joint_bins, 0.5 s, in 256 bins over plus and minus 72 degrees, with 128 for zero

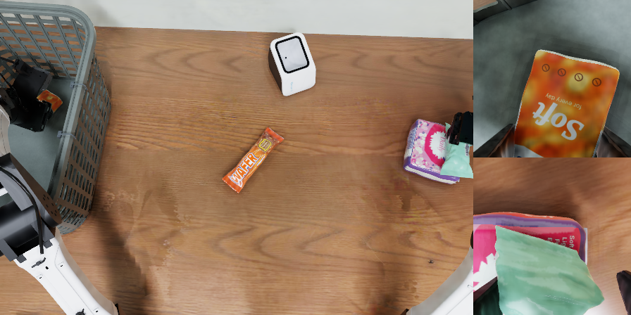R joints -26 126 103 -52 -4 -13, 436 -461 73, 26 -5 -96, -24 -97 -1, 74. L joints 35 138 113 -41 14 48, 495 518 57, 47 2 -88, -28 -94 -17, 51. Camera 69 56 888, 36 0 -93, 2 -100 1

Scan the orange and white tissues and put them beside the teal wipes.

137 103 109 139 108 163 209 123 100 127 115 133 91 133
